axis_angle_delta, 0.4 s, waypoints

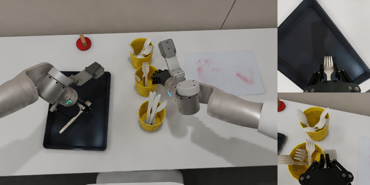R 530 -90 103, 66 23 -71, 32 -95 -2, 5. L 418 183 65, 11 -10 -99, -63 -78 0, 25. Camera 149 -10 852, 38 -1 -93, -3 -100 0

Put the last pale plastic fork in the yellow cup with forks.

right position: 0.0 0.0 0.0; rotation: 0.81 0.10 0.58 0.1; gripper: 0.0
left position: 1.3 -6.4 6.2; rotation: -0.92 -0.39 -0.06 25.0; gripper: 0.0
